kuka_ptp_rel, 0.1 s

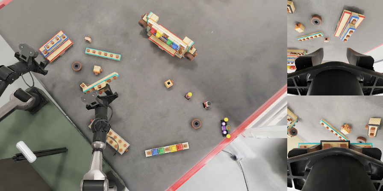R joints 48 98 -61 54 6 -85, 307 67 162, 49 61 -62, -87 30 -39, 63. L joints 15 45 -42 1 57 -1, 195 354 214, 59 16 -79, -26 97 0, 58. Camera 304 -226 1498, 10 10 -99, 74 -68 0

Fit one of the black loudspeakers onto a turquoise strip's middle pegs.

R: PTP_REL {A1 0.26, A2 0.02, A3 0.05, A4 0.10, A5 -0.88, A6 0.43}
R: GRIP(49.2)
L: GRIP(59.0)
